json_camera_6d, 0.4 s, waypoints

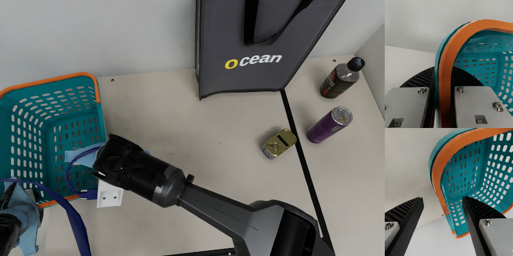R -208 64 555, -41 7 91, -91 -5 -41, 65. L -383 188 557, -34 8 94, -24 -97 0, 16. Camera 699, -1 -38 -92
{"right": {"position": [-0.208, 0.064, 0.555], "rotation": [-0.018, 0.997, -0.080, -0.911, -0.049, -0.409], "gripper": 0.065}, "left": {"position": [-0.383, 0.188, 0.557], "rotation": [-0.909, 0.228, -0.348, -0.243, -0.970, -0.001], "gripper": 0.016}}

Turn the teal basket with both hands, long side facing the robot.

{"right": {"position": [-0.223, 0.066, 0.584], "rotation": [-0.020, 0.995, -0.094, -0.907, -0.058, -0.417], "gripper": 0.024}, "left": {"position": [-0.383, 0.189, 0.557], "rotation": [-0.910, 0.226, -0.347, -0.241, -0.971, -0.001], "gripper": 0.000}}
